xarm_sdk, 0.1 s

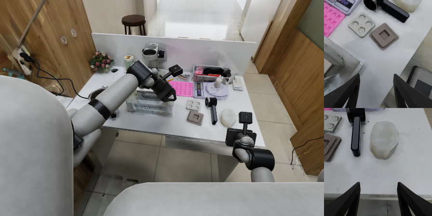R 468 -252 98, 81 -12 -58, -15 -99 0, 48. L 588 20 205, 27 -55 -79, -89 -45 1, 44. Base. Camera 62 58 679, 69 1 -72, 0 -100 -1
right.set_servo_cartesian([468.2, -252.1, 97.7, 179.6, -54.7, -8.1])
right.set_gripper_position(452)
left.set_servo_cartesian([587.9, 19.7, 204.7, 179.5, -37.8, -63.1])
left.set_gripper_position(416)
base.move(0.0, 0.0, 0.0)

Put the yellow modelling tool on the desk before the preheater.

right.set_servo_cartesian([468.3, -252.2, 97.8, 179.5, -54.8, -8.0])
right.set_gripper_position(450)
left.set_servo_cartesian([588.0, 19.6, 204.8, 179.4, -37.9, -63.0])
left.set_gripper_position(417)
base.move(10.2, -1.6, 0.4)
